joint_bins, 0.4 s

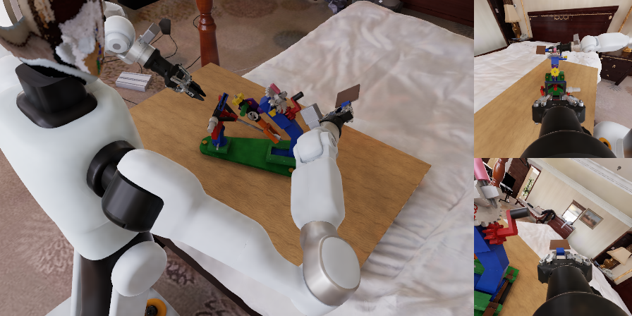R joints -15 36 -26 98 29 -21 11, 710 -201 299, 94 26 -21, 33 -70 63, 26. L joints -33 -5 66 -123 -73 32 23, 438 139 311, 42 -67 -61, -85 -53 0, 22. Camera -198 -616 1003, 52 49 -70, 69 -72 0

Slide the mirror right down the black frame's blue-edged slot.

147 114 113 141 86 136 104 0 128 128 128 128 128 128 128 55
